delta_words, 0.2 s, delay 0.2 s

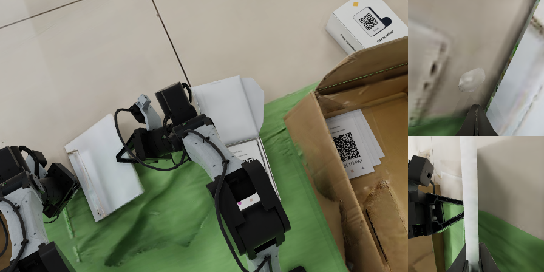R -173 1188 327, -84 51 -17, 48 85 22, 8. L -287 1249 277, 34 88 33, 57 -47 68, 0. Camera 1262, 0 95 30, 100 0 0

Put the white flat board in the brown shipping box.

R right 14 up 21 away 1 tipnear 2 ccw 2 tipleft 3 close 8 L left 1 up 31 near 13 tipnear 2 cw 1 tipright 2
